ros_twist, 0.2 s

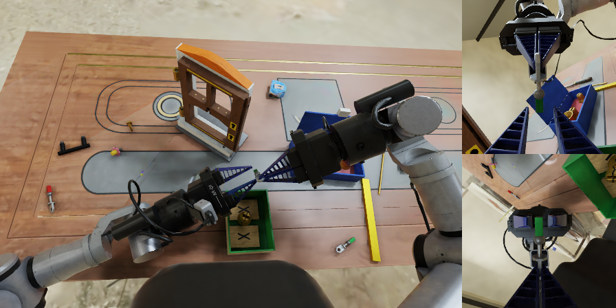R 321 -129 233, -17 86 -48, -72 -44 -54, 4. L 345 -113 184, 34 -90 28, -72 -44 -54, 32. Camera 141 -7 723, 43 -10 -90, -5 -99 9

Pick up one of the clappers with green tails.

right_twist: {linear: {x: 0.000, y: 0.000, z: 0.000}, angular: {x: 0.00, y: 0.00, z: 0.00}}
right_gripper: {position: 0.000}
left_twist: {linear: {x: 0.010, y: -0.025, z: 0.008}, angular: {x: 0.00, y: 0.00, z: 0.00}}
left_gripper: {position: 0.032}
